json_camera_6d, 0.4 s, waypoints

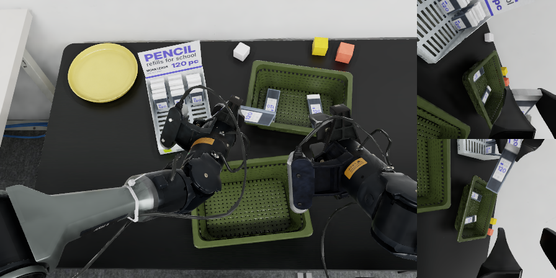R 173 -7 604, -18 -42 89, -15 -88 -45, 46. L 39 -48 710, 29 -53 80, 34 -72 -60, 31. Camera 847, -4 -42 -91
{"right": {"position": [0.173, -0.007, 0.604], "rotation": [-0.972, 0.214, -0.095, -0.151, -0.883, -0.445], "gripper": 0.046}, "left": {"position": [0.039, -0.048, 0.710], "rotation": [-0.894, -0.448, 0.028, 0.342, -0.720, -0.604], "gripper": 0.031}}

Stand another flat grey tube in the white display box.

{"right": {"position": [0.176, -0.009, 0.606], "rotation": [-0.978, 0.191, -0.083, -0.138, -0.893, -0.428], "gripper": 0.046}, "left": {"position": [-0.033, -0.061, 0.724], "rotation": [-0.437, -0.710, -0.553, 0.899, -0.358, -0.251], "gripper": 0.020}}
